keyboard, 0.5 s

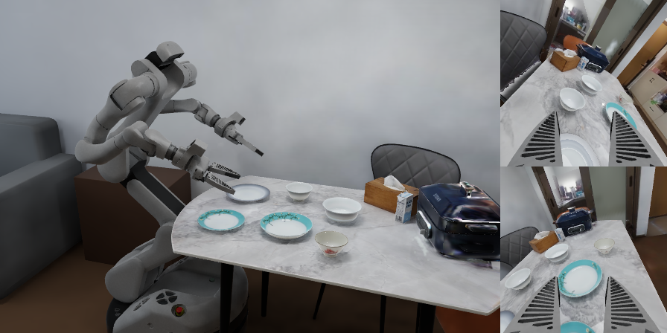R -59 639 1572, 89 46 -5, -17 24 -96, 84. L 33 652 1988, 75 40 -53, -32 -47 -82, 95. Camera 851, 0 34 94, 100 0 0

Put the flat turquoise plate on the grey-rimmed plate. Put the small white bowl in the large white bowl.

R> d57 f11 w38 i5 q9 j7 x23 L> a24 f16 s30 k5 e7 j7 x22
